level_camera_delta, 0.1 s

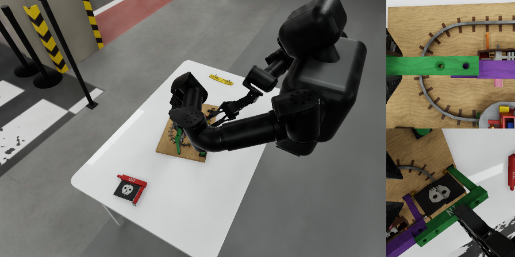R 85 914 780, -76 64 -10, -51 -49 71, 26. L -63 935 752, -2 100 4, 97 3 -25, 21. Camera 1082, 0 78 63, 100 0 0

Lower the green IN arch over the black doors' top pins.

R500500500500500500501 L504506498500501501479
